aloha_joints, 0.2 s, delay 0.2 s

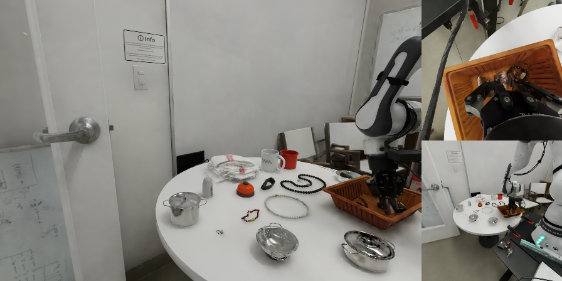R joints -13 36 -13 -130 21 142 -5, 370 -182 39, -28 24 -93, 63 77 1, 25. Camera 430 639 403, 61 -75 -25, -78 -63 1
[-0.235, 0.626, -0.220, -2.264, 0.375, 2.481, -0.086, 0.29]

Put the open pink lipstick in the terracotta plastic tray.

[-0.240, 0.645, -0.218, -2.237, 0.367, 2.466, -0.073, 0.45]
